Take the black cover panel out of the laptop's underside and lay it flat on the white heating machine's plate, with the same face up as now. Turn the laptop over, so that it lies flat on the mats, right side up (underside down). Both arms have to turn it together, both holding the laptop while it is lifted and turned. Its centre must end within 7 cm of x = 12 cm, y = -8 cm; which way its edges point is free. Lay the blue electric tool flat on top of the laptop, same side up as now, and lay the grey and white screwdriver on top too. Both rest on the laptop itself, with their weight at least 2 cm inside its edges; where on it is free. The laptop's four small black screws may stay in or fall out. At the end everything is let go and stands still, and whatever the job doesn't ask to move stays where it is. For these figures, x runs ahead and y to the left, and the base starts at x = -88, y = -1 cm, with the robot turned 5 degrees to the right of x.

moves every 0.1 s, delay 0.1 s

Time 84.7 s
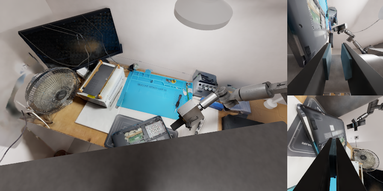C560 R535670302424545453446416506000e625591311 L467668263592500540500400499017e381624192 E491560

hold
hold
hold
R500501499500500500520 L500507500500500500517
R500502497500500500520 L500513500500500500517
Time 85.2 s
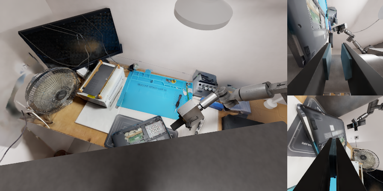C560 R535670302424545453446416506010e625591311 L467669262592500539500400500028e381624193 E491560

R501502497500500500510 L500514501500500500507
R501502497 L500514501
R501502497 L500514501
R501502497 L500514501
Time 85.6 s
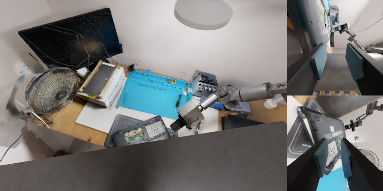C560 R535670301424544452447416506021e626592311 L467675262592500539500400500034e383626196 E491560

R501502498e503506494 L500513501
R500503498500499500519e503507494 L501513501500500500516
R500503497500500501519 L501514501500500500516
R501502496500500500507 L501514502500500500506
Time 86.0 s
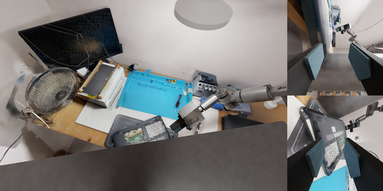C560 R536672300424545452447416506040e627593309 L467680262592500539500400500050e386628200 E491560

R501502497 L502514502
R501502497 L502514502
R501503497 L502514502
R501502498 L501509502
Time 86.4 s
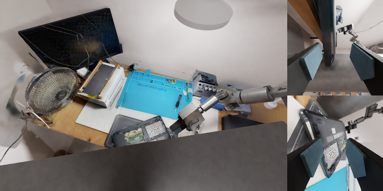C560 R536672299424544452447416506040e627594308 L468686262592500539500400500050e389630205 E491560

R501502497500500501520 L506503503
R501502497500500501520 L511501505
R501503497500500500508 L513501506
R500503497 L513501506
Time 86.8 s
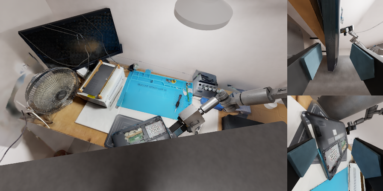C560 R536673297424544452447415506060e627595308 L471687264592500539500400500050e392631208 E491560

R501502497 L513501506
R501502497 L513501506
R501502498 L510501504
L504500502
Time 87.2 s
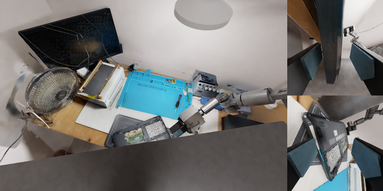C560 R537674296424544452447415506060e628595307 L476687266592500539500400500050e395632209 E491560

hold
L500501500500500500460
L500501500500500500460
L500500500500500500465
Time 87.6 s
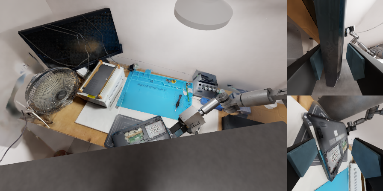C560 R537674296424544452447415506060e628595307 L476688266592501539501400500025e396632210 E491560

L500500500500500500476
L500500500500500500476
L500500500500500500476
L500497501498500499490
L500493501495500497490
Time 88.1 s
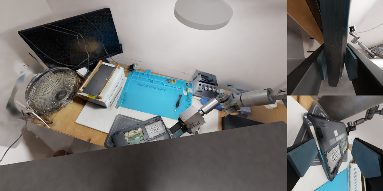C560 R537674296424544452447415506060e628595307 L476688266592501539501400501025e395632209 E491560

L500491501493500497490
L499492501494500498490
L499495500496500498490
L500495500496500498490
